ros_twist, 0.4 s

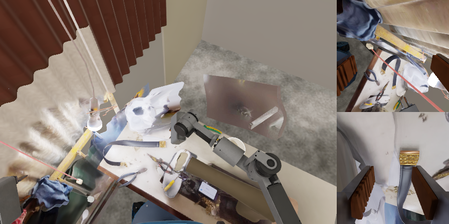R 501 -37 106, 12 31 -94, -99 6 -11, 34. L 219 493 362, 55 -3 -84, 84 6 55, 68. Camera 70 -23 1198, 45 0 -89, -4 -100 -2

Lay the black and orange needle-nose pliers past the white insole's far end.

right_twist: {linear: {x: -0.124, y: 0.114, z: -0.044}, angular: {x: -0.11, y: 0.11, z: -0.86}}
right_gripper: {position: 0.034}
left_twist: {linear: {x: 0.000, y: 0.000, z: 0.000}, angular: {x: 0.00, y: 0.00, z: 0.00}}
left_gripper: {position: 0.068}
